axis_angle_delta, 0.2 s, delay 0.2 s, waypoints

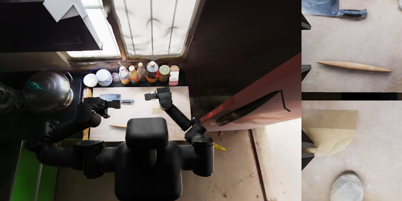R 394 -99 59, -4 -2 -100, 99 10 -4, 10. L 279 266 258, 0 -10 -100, -100 -1 0, 55. Camera 39 -22 1264, 29 1 -96, -2 -100 -1

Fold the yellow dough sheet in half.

right position: 0.6 -0.2 -1.2; rotation: -0.22 0.97 0.07 1.4; gripper: 0.7
left position: 0.0 0.0 0.1; rotation: 0.21 0.23 -0.95 0.2; gripper: 5.4
